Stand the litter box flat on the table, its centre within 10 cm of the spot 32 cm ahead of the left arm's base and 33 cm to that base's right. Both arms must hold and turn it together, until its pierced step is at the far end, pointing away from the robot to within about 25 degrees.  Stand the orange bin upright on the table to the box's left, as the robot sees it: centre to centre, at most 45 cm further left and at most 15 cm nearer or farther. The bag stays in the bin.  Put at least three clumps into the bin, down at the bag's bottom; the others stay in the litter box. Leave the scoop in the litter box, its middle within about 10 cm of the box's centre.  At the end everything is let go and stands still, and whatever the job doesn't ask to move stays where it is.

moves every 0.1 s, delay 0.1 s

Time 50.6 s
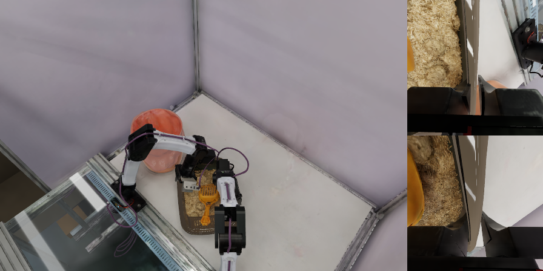C552 R541785379535592514591463516021 L469782403466587464410458486013

L503500501
L503500501
L503500500
L503500500
L503500500
L503500500
L503500500
L502500500
hold
R502499506500495500500 L500500495500495499500
R503499511500491500500 L499500490500491499500
R505499520499483500500 L497500482500483500500
R505501526498477500500 L495500476499477501500
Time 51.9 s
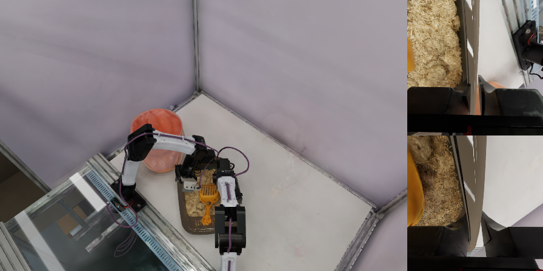C552 R542784380536592516591462518021 L469782403468587463410460483013

R504502530498472500500 L496500470498473501500
R501504531497470501500 L496500467497471502500
R499504531497469501500 L498500465496470502500
R498504531496468500500 L500499465496469502500
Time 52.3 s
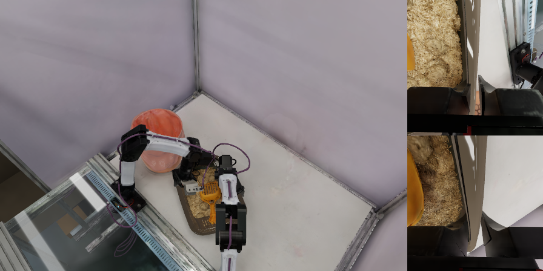C552 R544783390533592524583460539021 L468782395480588458416462461013

R496504531496468500500 L502499465495469503500
R495505530496468500500 L505499465495469503500
R494505529496468500500 L508499466494469502500
R492505528496468499500 L509499467494468502500
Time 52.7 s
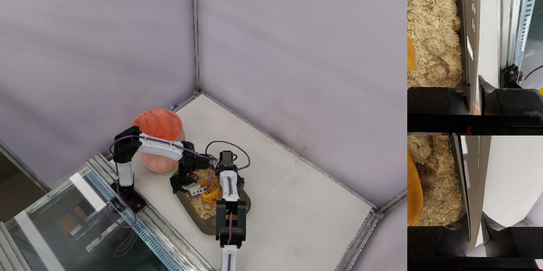C552 R543783399527592529572460557021 L468782387490588453426462444013

R490504527495468499500 L512499467495468501500
R489505526495468499500 L513500467494468501500
R487505523495469499500 L515500467494469501500
R486505520496470498500 L516500467494469501500
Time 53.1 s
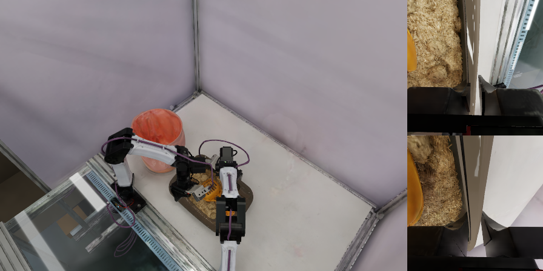C552 R540783409520592535554460574022 L471782378505587451443463427013

R485505516496470498500 L518501466495470502500
R485505514497470498500 L520501466495470502500
R485504512497470497500 L524502467496470501500
R485502513498470497500 L526503469498470501500
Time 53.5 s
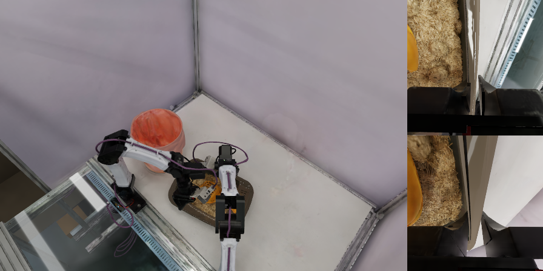C552 R535785413510593536533463587022 L477781366520585451465459416013

R484501512499470497500 L529503470499469500500
R484501511499470497500 L532504471499469500500
R484501509500470497500 L535504472499469500500
R486501508500470497500 L538505473499469500500
